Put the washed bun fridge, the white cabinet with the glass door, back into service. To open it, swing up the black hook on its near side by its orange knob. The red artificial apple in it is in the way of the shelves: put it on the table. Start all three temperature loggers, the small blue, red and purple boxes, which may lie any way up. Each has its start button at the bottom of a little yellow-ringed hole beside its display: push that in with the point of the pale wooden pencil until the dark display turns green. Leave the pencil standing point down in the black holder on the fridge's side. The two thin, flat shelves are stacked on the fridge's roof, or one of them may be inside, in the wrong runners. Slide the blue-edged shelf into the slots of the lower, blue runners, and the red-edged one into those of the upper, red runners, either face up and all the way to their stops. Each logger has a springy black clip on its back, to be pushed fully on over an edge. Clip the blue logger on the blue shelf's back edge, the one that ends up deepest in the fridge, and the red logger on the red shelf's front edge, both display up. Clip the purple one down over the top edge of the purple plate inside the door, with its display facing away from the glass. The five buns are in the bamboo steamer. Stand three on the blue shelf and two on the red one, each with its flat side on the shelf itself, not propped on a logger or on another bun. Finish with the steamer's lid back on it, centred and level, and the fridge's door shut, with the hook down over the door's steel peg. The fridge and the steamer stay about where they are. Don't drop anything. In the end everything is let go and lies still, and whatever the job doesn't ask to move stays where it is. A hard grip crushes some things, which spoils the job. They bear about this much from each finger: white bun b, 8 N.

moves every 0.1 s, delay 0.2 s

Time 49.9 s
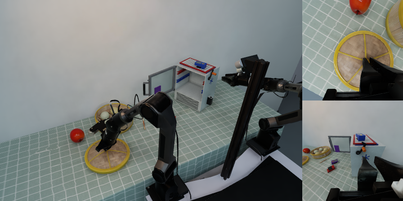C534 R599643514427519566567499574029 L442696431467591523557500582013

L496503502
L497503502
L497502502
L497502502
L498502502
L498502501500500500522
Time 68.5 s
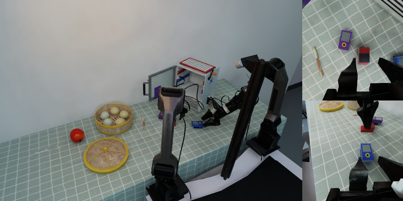C534 R573700484424565501502501600051 L530698493504594534599500490069

R505493499 L497514504
R502496500 L497514504
L497513504
L497513504
L497511504
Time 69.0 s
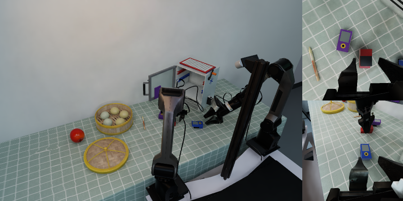C534 R575697484424565501502501600051 L530703494503594534600500490069

L498509504
L498508503
L498506503
L497504503
L497504503
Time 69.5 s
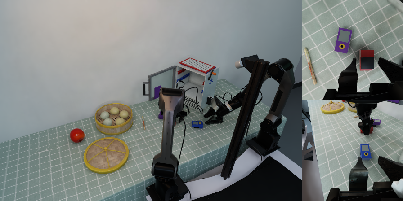C534 R575697484424565501502501600051 L530705494503594534600500490069

L497504503
L498503503500499500460
L498502503500499500460
L498500503500499500460
L499500502500500500465
L499500501500500500467
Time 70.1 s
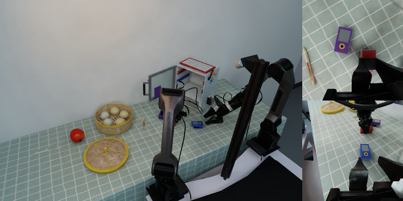C534 R575697484424565501502501600051 L530706495503594534600500491034

L500500500500500500467
L500500500500500500467
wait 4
R493486496505496505513 L501486497
R486472491510492510513 L501473495
R482461486514488514518 L493465500506497500490
